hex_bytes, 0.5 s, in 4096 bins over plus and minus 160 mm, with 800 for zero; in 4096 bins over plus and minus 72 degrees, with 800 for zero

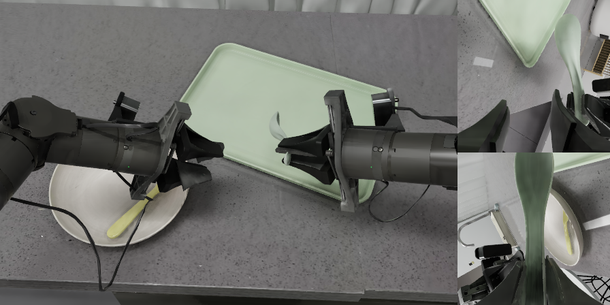R 81 475 331, -83 42 35, 24 85 -46, 15. L -29 494 328, 84 51 18, 46 -85 26, 35. Camera 638, 0 82 57, 100 0 0

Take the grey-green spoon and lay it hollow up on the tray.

BD19FE6E05D593B59DE527EE68C74A9018219E7A48
